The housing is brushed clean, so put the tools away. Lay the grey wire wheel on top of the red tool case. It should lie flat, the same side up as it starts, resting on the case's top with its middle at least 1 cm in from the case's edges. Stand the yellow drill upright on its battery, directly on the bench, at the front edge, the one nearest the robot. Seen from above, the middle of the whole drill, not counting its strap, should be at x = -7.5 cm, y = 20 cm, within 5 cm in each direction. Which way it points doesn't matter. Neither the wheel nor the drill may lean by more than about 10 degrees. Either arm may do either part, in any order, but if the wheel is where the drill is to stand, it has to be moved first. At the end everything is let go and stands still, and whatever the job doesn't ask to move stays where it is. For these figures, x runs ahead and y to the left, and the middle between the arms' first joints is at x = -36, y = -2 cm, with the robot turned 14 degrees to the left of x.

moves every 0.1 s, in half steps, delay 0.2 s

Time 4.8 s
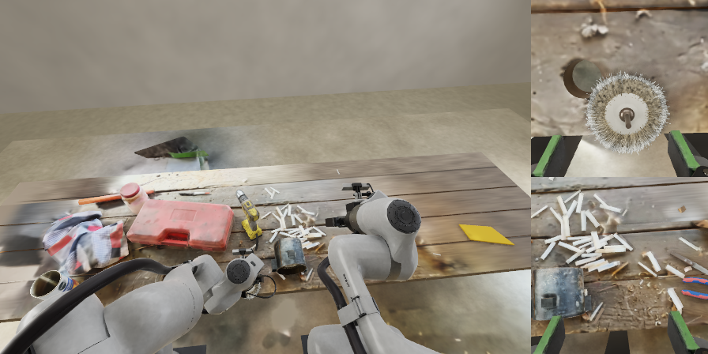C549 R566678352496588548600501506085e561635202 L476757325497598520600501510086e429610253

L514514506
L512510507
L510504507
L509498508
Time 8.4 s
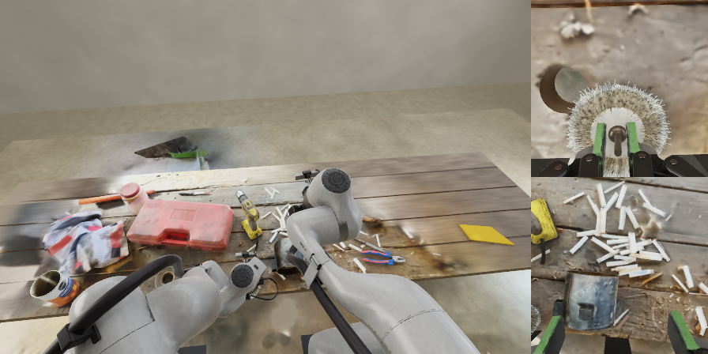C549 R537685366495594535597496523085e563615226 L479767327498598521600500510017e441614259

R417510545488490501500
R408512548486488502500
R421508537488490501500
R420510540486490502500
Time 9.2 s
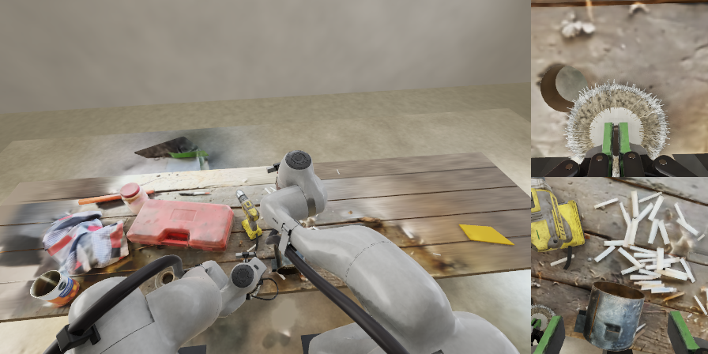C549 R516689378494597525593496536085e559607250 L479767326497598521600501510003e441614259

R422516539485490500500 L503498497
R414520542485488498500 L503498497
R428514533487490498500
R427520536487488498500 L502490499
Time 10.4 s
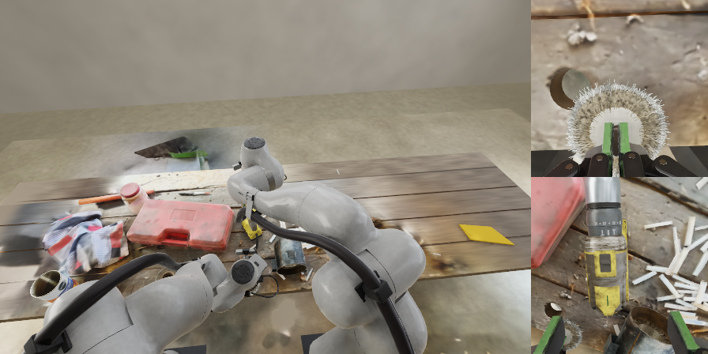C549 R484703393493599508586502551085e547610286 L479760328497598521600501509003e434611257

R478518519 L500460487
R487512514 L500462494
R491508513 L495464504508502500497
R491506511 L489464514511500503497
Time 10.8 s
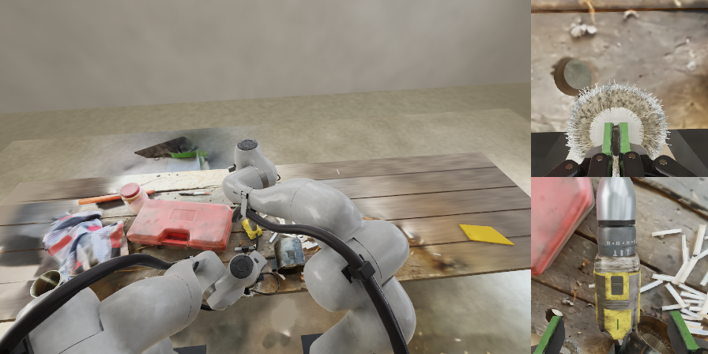C549 R480708395494600505585502553085e544613292 L480754325499599517599500510003e426609254

R491506511 L486462517512500505497
R491506511 L484462517512500505497
R491506511 L486460517514500504497
R491504511 L489462518513500502497
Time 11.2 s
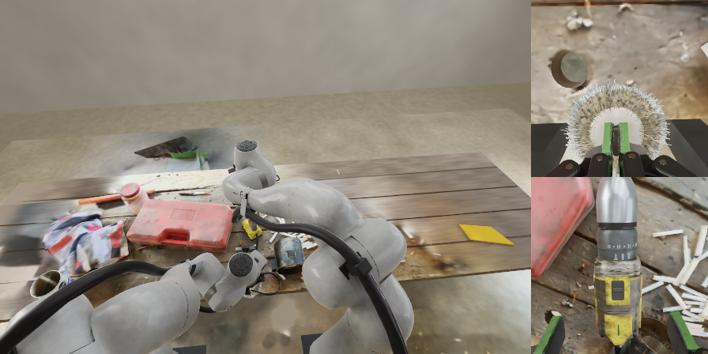C549 R480709396494600505585502553085e544613293 L481752324500599515600499510003e425609251

R493502510 L488468516511500503497
R493500510 L488474516511500503497
R495498510 L488478516511500503497
R495496510 L489480514511500503497
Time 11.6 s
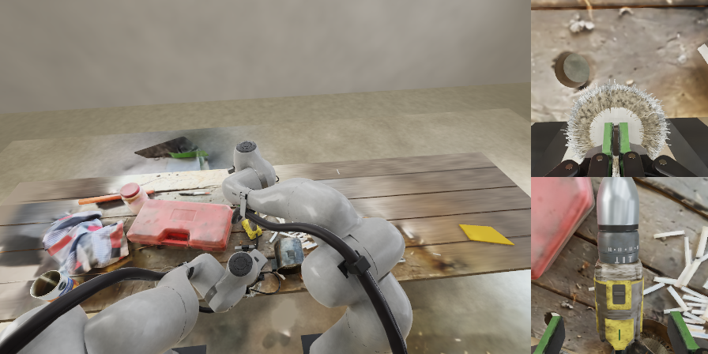C549 R479711396494600505585502553085e543614294 L481750324500599516600499510003e425609248

R495496510 L489480514511500503497
R494496508 L489482514509500504497
R495498506 L488486510509500504497
R497500503 L491492505507500502497
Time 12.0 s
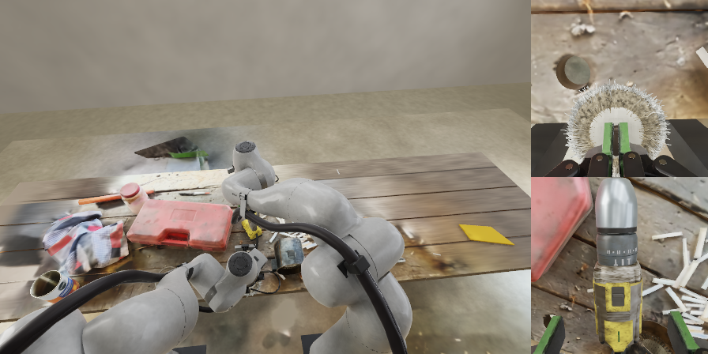C549 R479710397495600506585501553085e543614294 L480749325499598517600499510003e425609246

L494496500
hold
hold
L502504501
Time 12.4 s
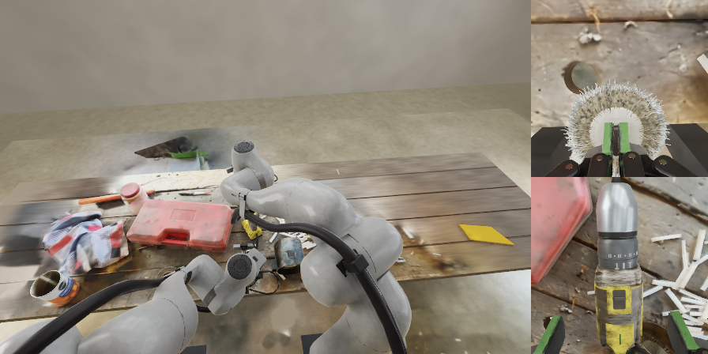C549 R478710397496600507585500552085e543614294 L479747326498598521600500510003e426609242

L504504501
L504504501
L504504501
L504504501
L504504501
L504504501
L504504501
L504504501
L502504499
hold
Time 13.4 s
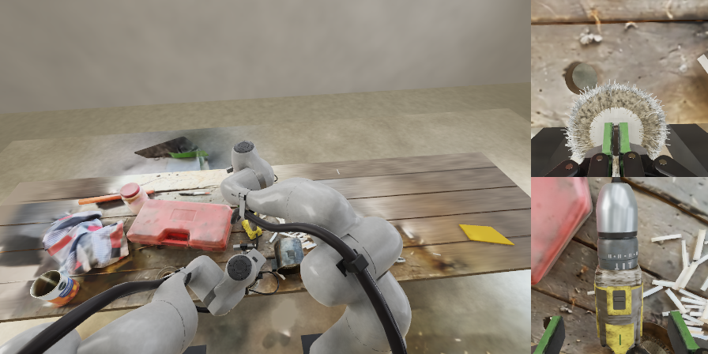C549 R478710397496600507585500552085e543614294 L479747326498598522600500510003e426609241

hold
hold
hold
hold
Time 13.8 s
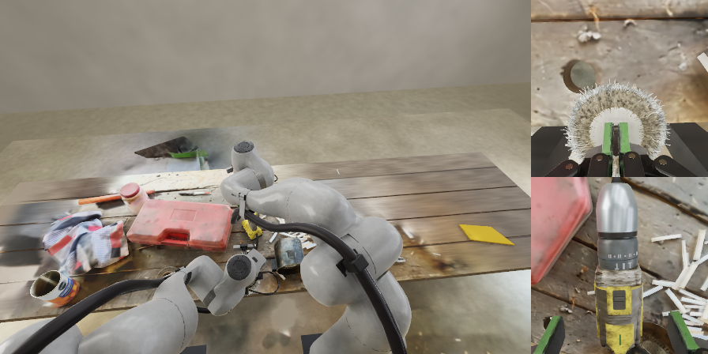C549 R478710397496600507585500552085e543614294 L479747326499598521600499510003e426609242

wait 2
R504518499 L482484518
R508538498500502500500 L464470535
R508556498 L446462549
R507566496500504500500 L436458552
R510568497 L432458551
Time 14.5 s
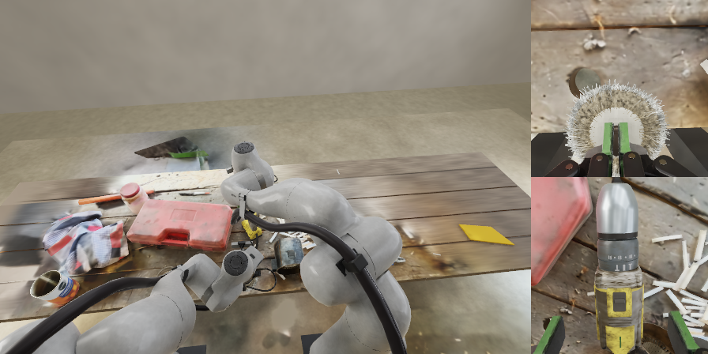C549 R478712397495600507585500552085e543614295 L476746329499598521600499509003e425609243

R510552497 L449462533
R510542497 L449464533
R510534497 L446466536
R510534499 L436464546
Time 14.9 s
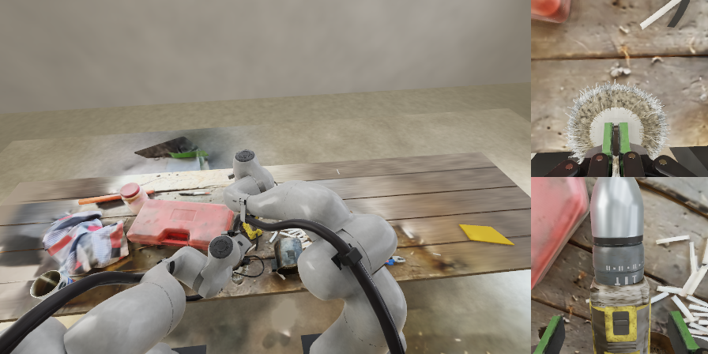C549 R478720397495600507586500551085e542615297 L467743338500598520600498509003e423608245

R510528499 L444470537
R510526499 L441472540
R510524499 L438472545
R510524499 L430472552
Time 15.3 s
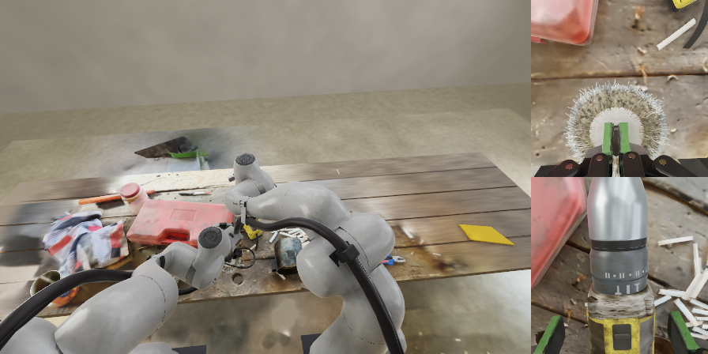C549 R478724397495600507586501551085e541616299 L458740345500598521600498509003e421608246

R510520499 L441478542
R510518499 L442482544
R510518499 L441486546
R510518499 L436486554
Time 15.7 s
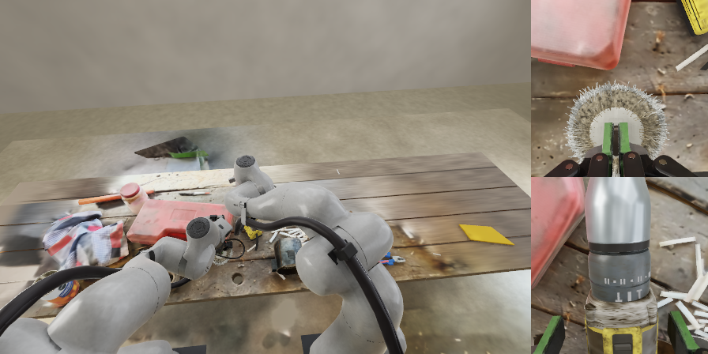C549 R478727397495600507586501551085e541617299 L448737353500598522599498510003e420608247

R510516499 L449492546
R512512499 L448494550494502502497
R512510499 L447496553494502502497
R512508499 L438496560
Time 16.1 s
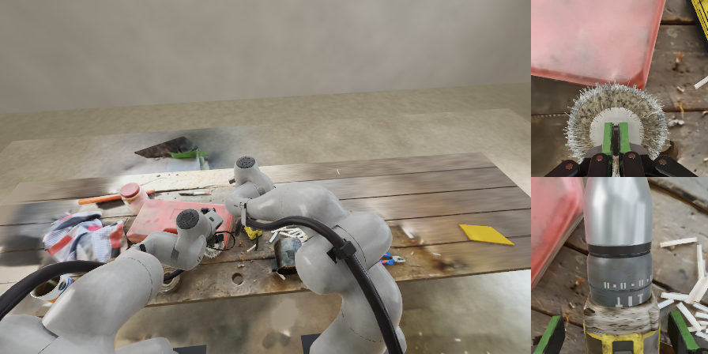C549 R478728397495600507586501551085e541617300 L440735359499597523599499510003e419607250

R510506497 L449498548
R505504496 L448498550
L447500553
L438498560
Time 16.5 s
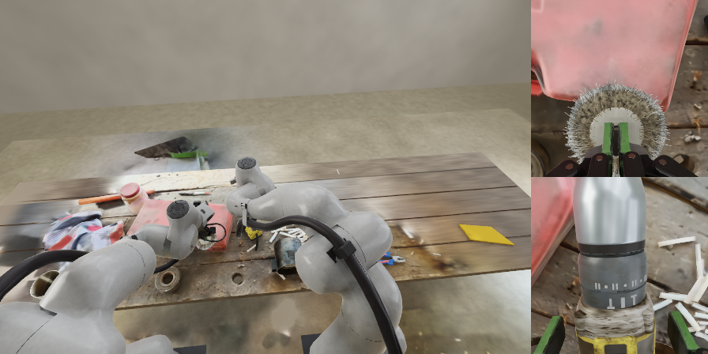C549 R479729397495600507586500551085e541617300 L430734368499597522599499510003e416607257

L450498550
L449502552
L447504555
R502496499 L438504560
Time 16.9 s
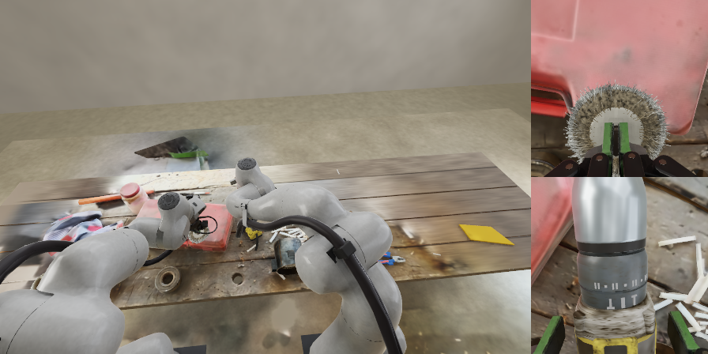C549 R479730397495600507586500551085e541617300 L420734376499597522599499510003e412607264

R502496499 L450504550
R502496499 L449506552
R502496499 L447508555
L439510562
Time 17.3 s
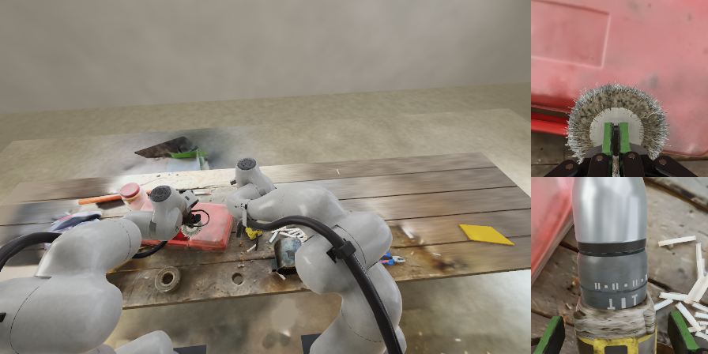C549 R479730397496600507586500551085e541617300 L412734383499597522599499510003e408608270

L452508549
R501500498500500500460 L450514552
R501500498500500500460 L449518554
R501502498500500500460 L461516545
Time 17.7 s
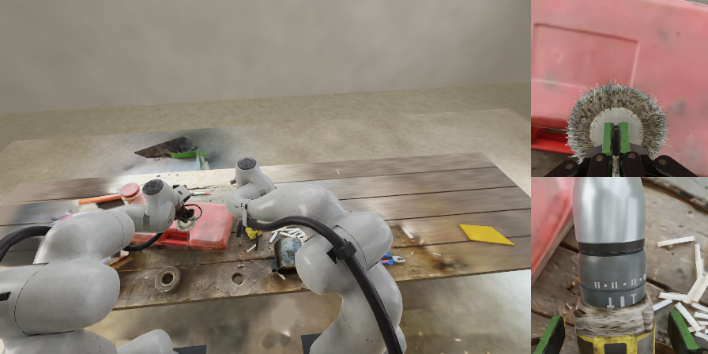C549 R479729397495600508586500551084e541617300 L402735391499597522599499510003e402611278

R499500498500500500460 L463520544
R499500498500500500460 L464524542
R500500500500500500460 L469524536
R500500500500500500460 L472526533
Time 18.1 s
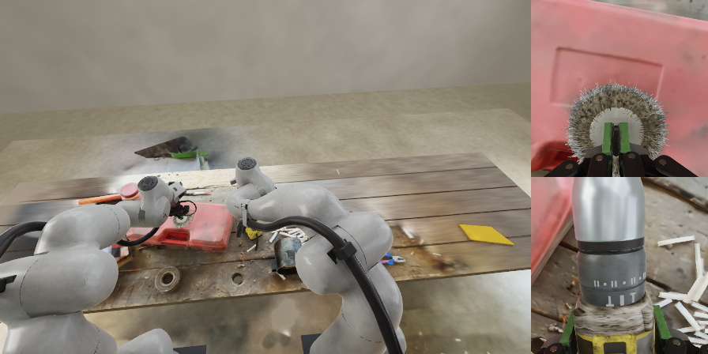C549 R479729397496600508586500551057e541617300 L396738397499598522599498510003e398613283

L482524524
L489524520
R500488500 L494520514
R500474500 L497516511
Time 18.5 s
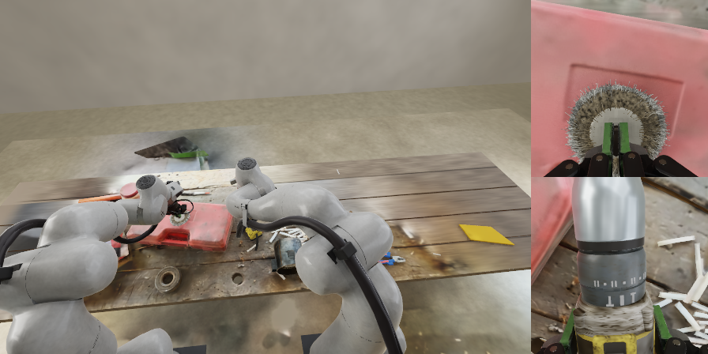C549 R479729397496600508586500551057e541617300 L391742401499598521599498510003e394616289

R500444500 L501510510
R500414500 L503508510
R500404500 L504504507
R497378503 L504504507
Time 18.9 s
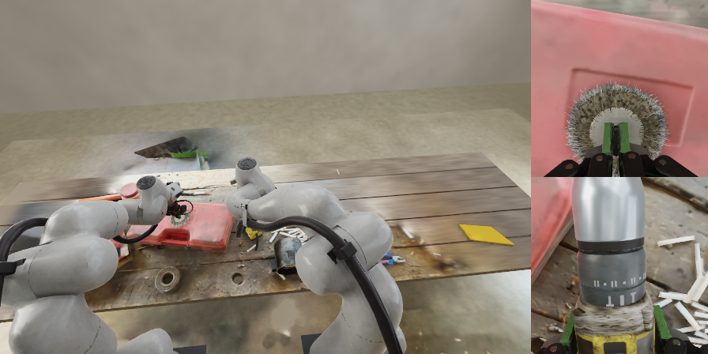C549 R479729397496600508586500551057e541617300 L390745402500598520599498510003e392618291

R491354511 L504504507
R486360517506500505490 L504504507
R482380518506500507490 L504504507501500502540
R482408516504500507490 L504504505501500502540
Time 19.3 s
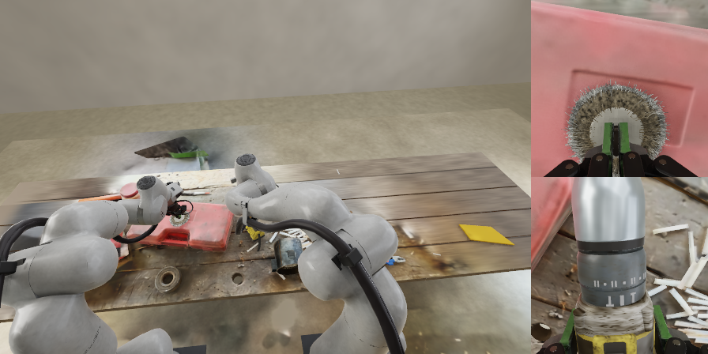C549 R482722395499600505586499550057e542615297 L389745402500598520600498509003e392618291

R481428514502500508490 L506504505501498502539
R481436514502500508490 L505502503499498502526
R479436514502500508490 L504502501498498501513
R479438514502500508490 L504500501
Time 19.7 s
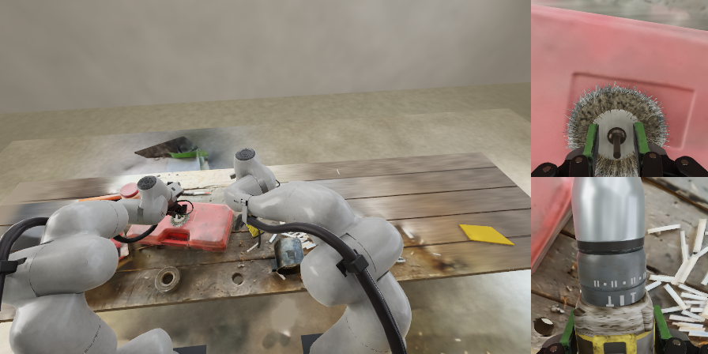C549 R482717395499600506586498550057e543614294 L389745403499598521600499509036e392618292

R482450511502500506490
R489470505
R494490502 L501500496
R499508498 L501500496
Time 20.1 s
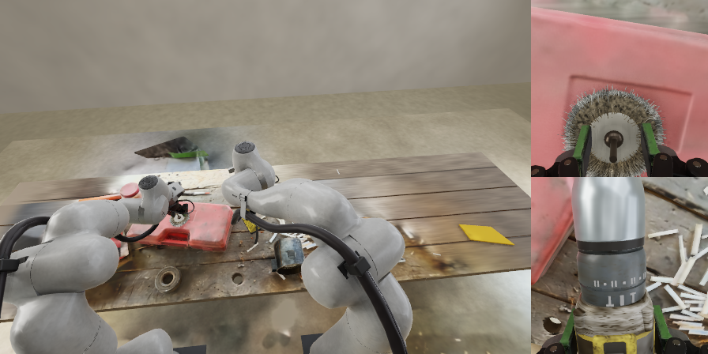C549 R480709397496600508587499549057e543614293 L390745403499598521600499509043e392619292

R502514499
R502514501
R503512503
R501510504 L499476498500500500540
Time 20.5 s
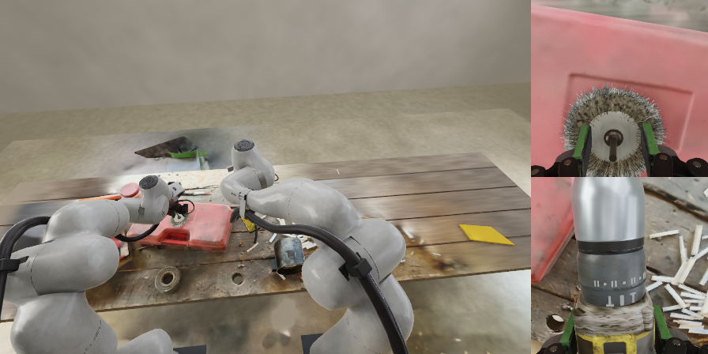C549 R479708396496600507587500550057e543613293 L390746403498598520600500510043e392619292

R502506506 L499456498500500500540
R500502506 L501428498500500500540
R500500506 L503412495502500499529
R500498506 L504410491502502499516
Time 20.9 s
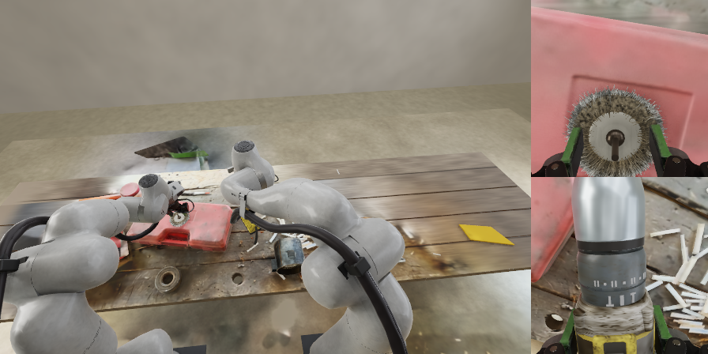C549 R479709396496600506587500550057e543614293 L390745404498598520600500510057e392619292

R499498504 L502422485
R499498502 L499438484
L500452485
L500462487
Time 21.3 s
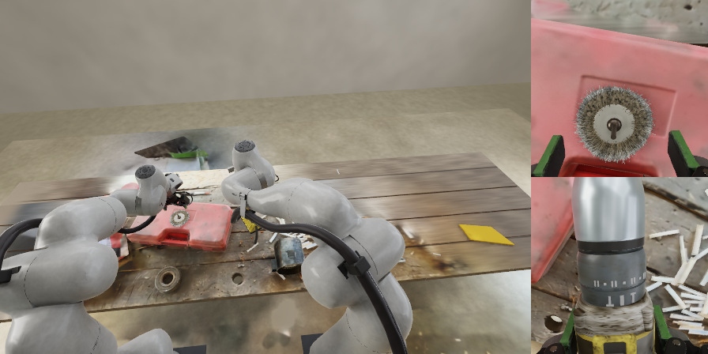C549 R479709397496600507587500550057e543614293 L390732405497598521599501511086e396615287

L501468489
L501470489
L501472489
L501470489
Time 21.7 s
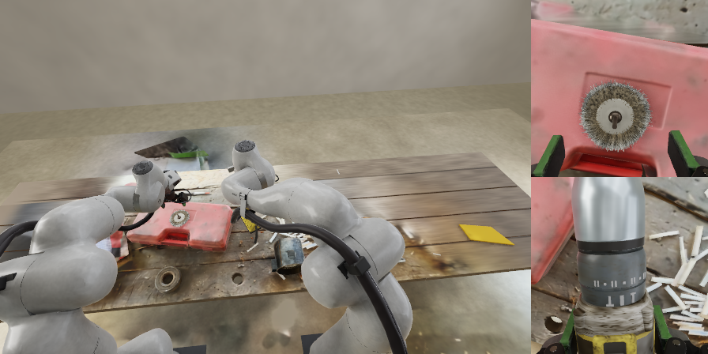C549 R479709397496600507587500550057e543614293 L390727404496598520599501511086e397614284

L500470487
L500476487
L499482488
L501488489
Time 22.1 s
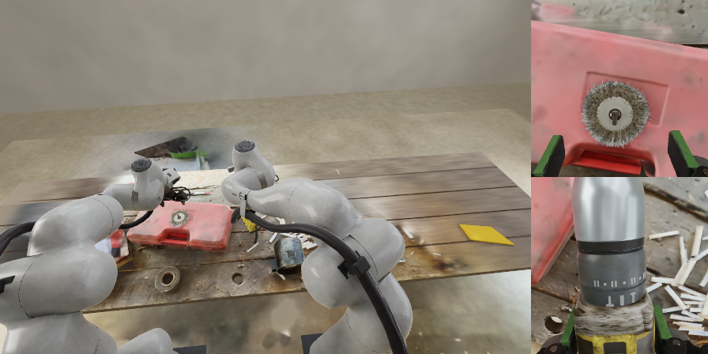C549 R479709397496600507587500550057e543614293 L390724404497598520599501511086e398613283

L501490489
L501492489
L501492489
L499492490
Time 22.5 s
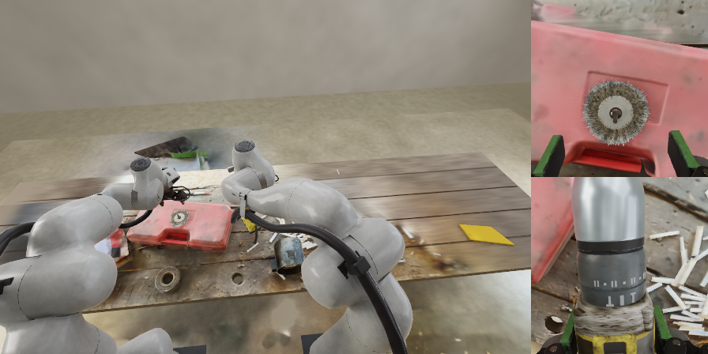C549 R479709397496600507587500550057e543614293 L390723404496598520599501511086e398613282

L499494490
L500498492
L502502491
L502504493
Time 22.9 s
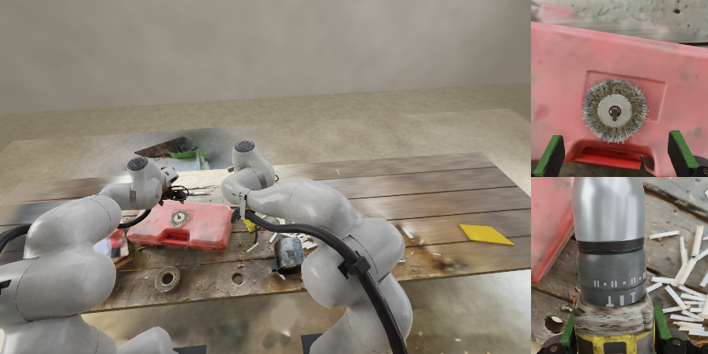C549 R479709397496600507587500550057e543614293 L390722404498598521600500509086e398612282

L501504496
hold
hold
hold
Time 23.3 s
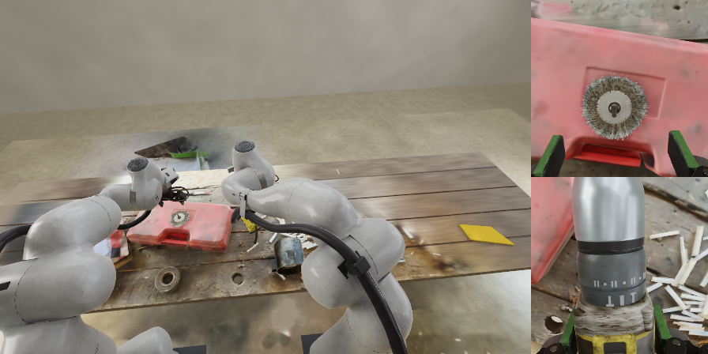C549 R479709397496600507587500550057e543614293 L390722403498598520600500509086e398612281

L499500504
hold
hold
hold
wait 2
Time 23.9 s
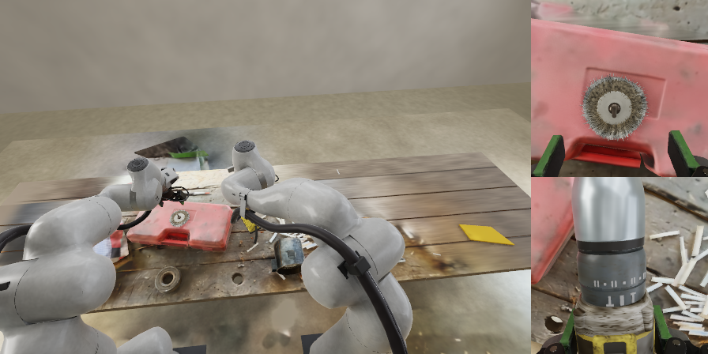C549 R479709397496600507587500550057e543614293 L390722403498598520600500509086e398612281

R492476486
R483454471500498500490
R466430435500488500490
R453414401500478500490
R449422388498474499490
R453438387498474499490
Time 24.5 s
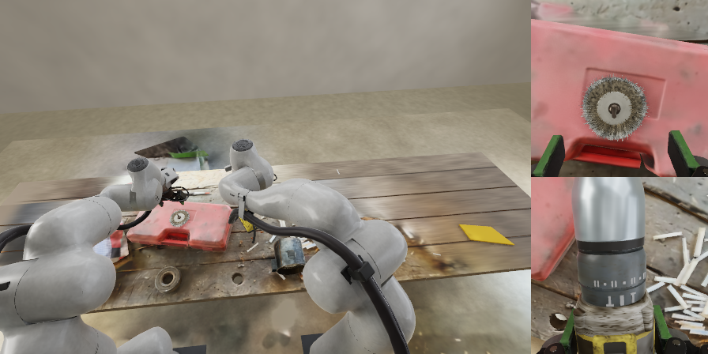C549 R477706395495600508586500551057e543613292 L390722403498598521600500509086e398612281

R462454397497474497490
R479474427497480497490
R480482433497482497490
R477484434498480499490
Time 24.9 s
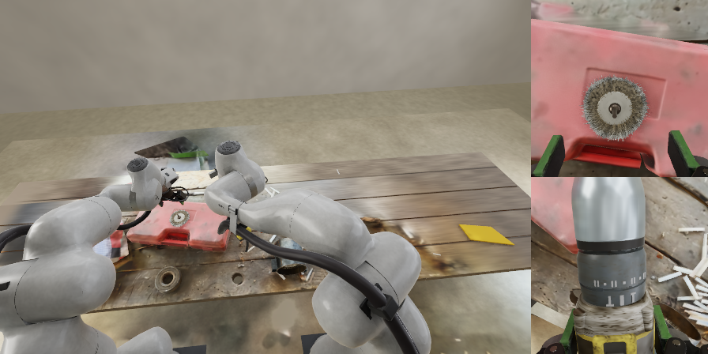C549 R467694378493599507577500563057e545609280 L390722403498598521600500509086e398612281

R468482424498478499490
R473482435499482498490
R469486430499482498490
R468492426499480498490
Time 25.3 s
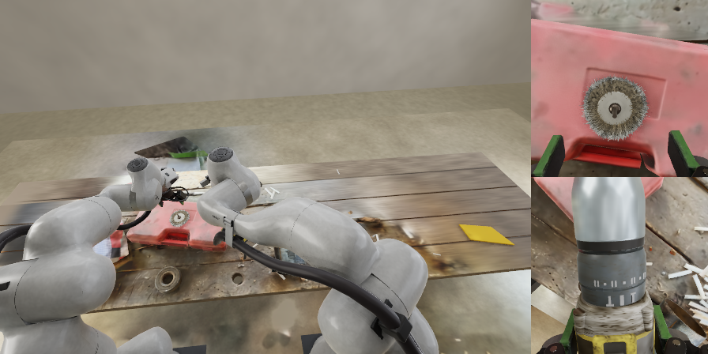C549 R462693368493600506571500571057e546608275 L390722403498598521600500509086e398612281

R464496419498478499490
R473496435498482499490
R471508437498482501490
R472520439500480500490
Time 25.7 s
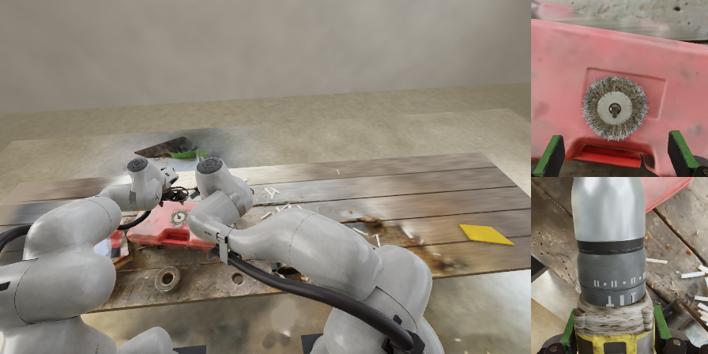C549 R457693357493600506563500578057e546608271 L390722403498598521600500509086e398612281

R469530436501478502490
R473524450501482502490
R475534455501482502490
R476544461501480502490
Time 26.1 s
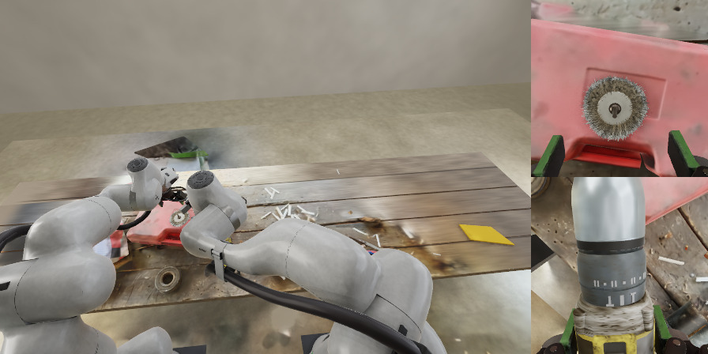C549 R452698347494600504555500584057e546607269 L390722403498598521600500509086e398612281

R474556462501478504490
R479544471501484504490
R478552475501488502490
R477562479501490502490
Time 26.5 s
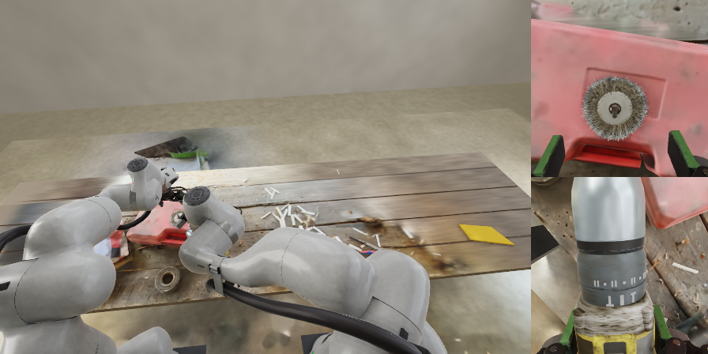C549 R450706340493600504547500588057e546607268 L390722403498598521600500509086e398612281

R476552488499492502490
R477556492499494502490
R478556496
R479552500
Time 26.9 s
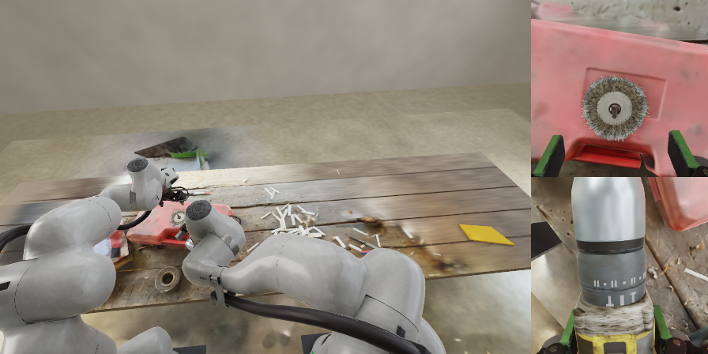C549 R449715336492600504543500590057e545608269 L390722403498598521600500509086e398612281

R482548501
R482540503
R485532504
R485524504
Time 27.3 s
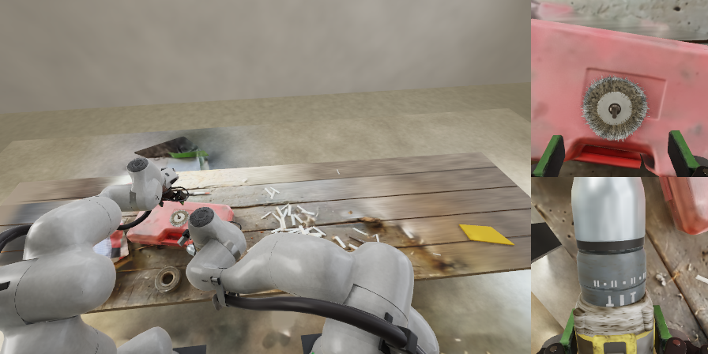C549 R448723335491600502543502590057e543608272 L390722403498598521600500509086e398612281

R487520506
R487516506505498496490
R487512506505498496490
R487510504
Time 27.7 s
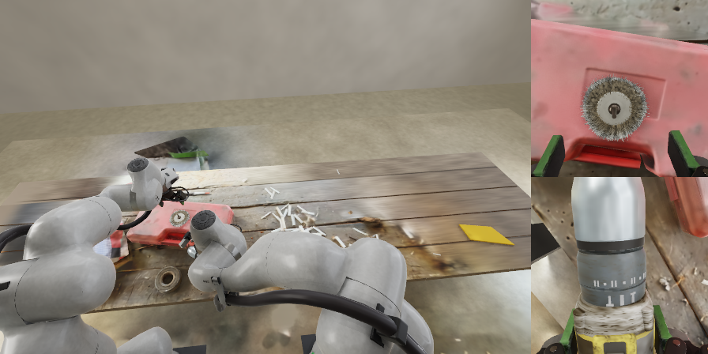C549 R447728335491600501542503591057e541609274 L390722403498598521600500509086e398612281

R487508504
R487506504
R487506504
R487506504504500499528
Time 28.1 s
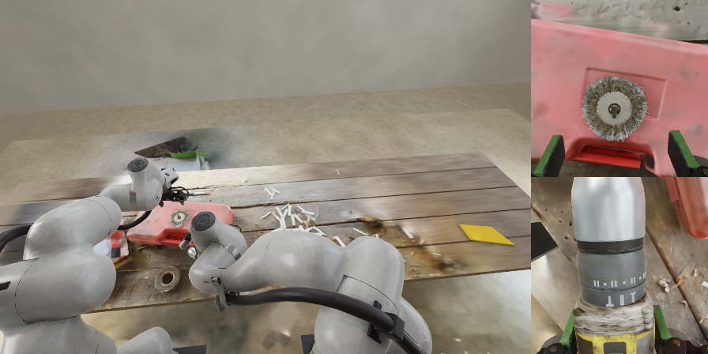C549 R447729335491600502541502591057e541609275 L390722403498598521600500509086e398612281

R488506503504500499528
R488506503502502499528
R498510501499502496522
R512526492496500493510
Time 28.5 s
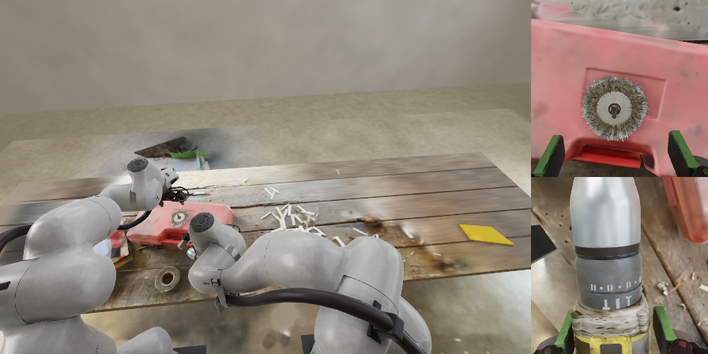C549 R446728335491599503541501591063e540609275 L390722403498598521600500509086e398612281

R519534488493500492500
R518534489494500493500
R514528490494500495500
R508516493
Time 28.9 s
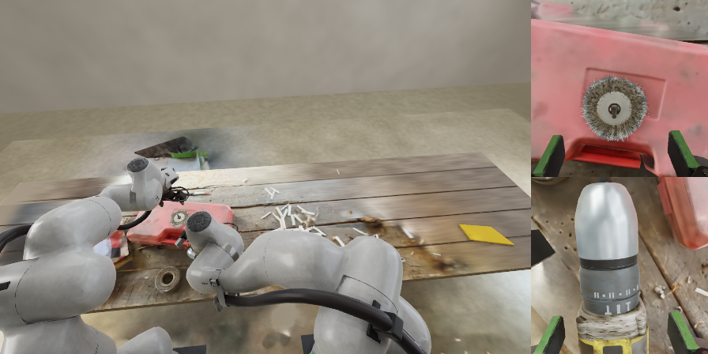C549 R444727336490599505542499591085e540609275 L390722403498598521600500509086e398612281

R503506497
hold
R500496500
R500496500
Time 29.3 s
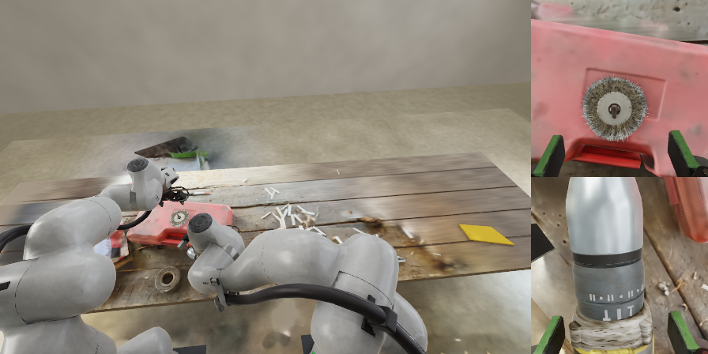C549 R446730335492600503542501591085e539610277 L390722403498598521600500509086e398612281

R500496500
R500476500
R500458500
R500420500
R500390500
R501366498
R500356494
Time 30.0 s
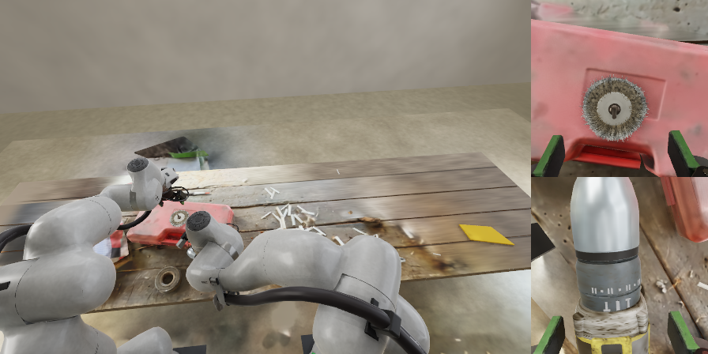C549 R446726336493600504542500591085e541609275 L390722403498598521600500509086e398612281

R499368490
R499384488497498505500
R497426488495496504500
R495460489493496504500
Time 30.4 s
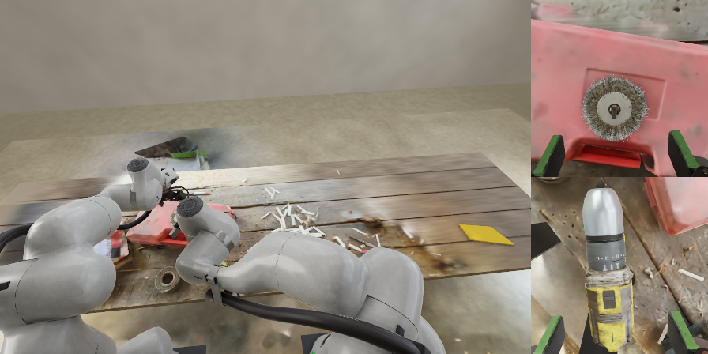C549 R446706336494600506543497590085e545607268 L390722403498598521600500509086e398612281

R495486491493496504500
R493496492493496504500
R493496492493496504500
R493496492493496504500
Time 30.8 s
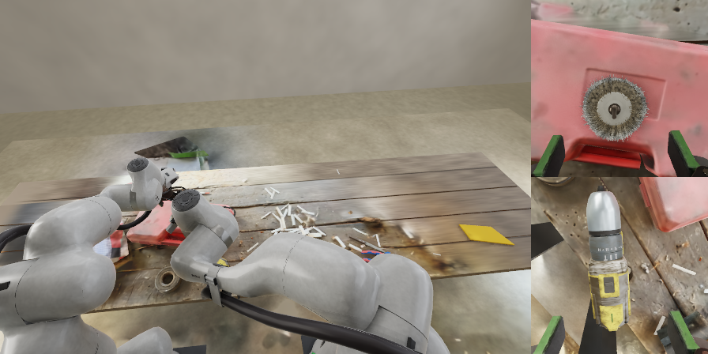C549 R446699336494600507543496590085e547607265 L390722403498598521600500509086e398612281

R496496493493496504500
R497496497
R498496499
hold
